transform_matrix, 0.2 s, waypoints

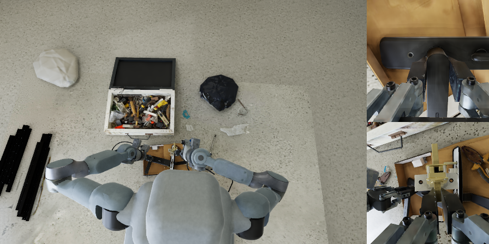R 291 60 203, 22 46 -86, -1 -88 -47, 7. L 260 214 49, 3 -37 -93, -21 -91 35, 22. Camera 60 12 1502, 31 1 -95, 6 -100 1
right matrix: 0.976 -0.009 0.217 0.291 -0.109 -0.883 0.456 0.060 0.188 -0.469 -0.863 0.203; gripper: 0.007
left matrix: 0.978 -0.206 0.032 0.260 -0.180 -0.912 -0.368 0.214 0.105 0.354 -0.929 0.049; gripper: 0.022

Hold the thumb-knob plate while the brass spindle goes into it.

right matrix: 0.976 -0.008 0.218 0.291 -0.110 -0.881 0.461 0.061 0.188 -0.474 -0.860 0.206; gripper: 0.000
left matrix: 0.978 -0.206 0.031 0.260 -0.181 -0.912 -0.368 0.214 0.104 0.355 -0.929 0.049; gripper: 0.000
